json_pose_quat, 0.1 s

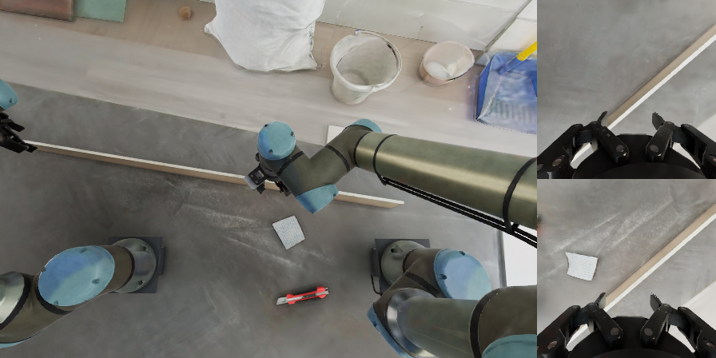R 264 -15 140, 0 0 -100, 78 63 0, 88. L 393 807 137, 0 0 -100, 78 63 0, 88. Camera 79 1 884, 24 0 -97, 1 -100 0
{"right": {"position": [0.264, -0.015, 0.140], "rotation": [0.001, 0.430, 0.903, 0.002], "gripper": 0.088}, "left": {"position": [0.393, 0.807, 0.137], "rotation": [0.003, 0.430, 0.903, -0.001], "gripper": 0.088}}

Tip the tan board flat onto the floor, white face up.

{"right": {"position": [0.265, -0.015, 0.132], "rotation": [0.000, 0.511, 0.859, 0.002]}, "left": {"position": [0.394, 0.806, 0.129], "rotation": [-0.001, 0.511, 0.860, -0.001]}}
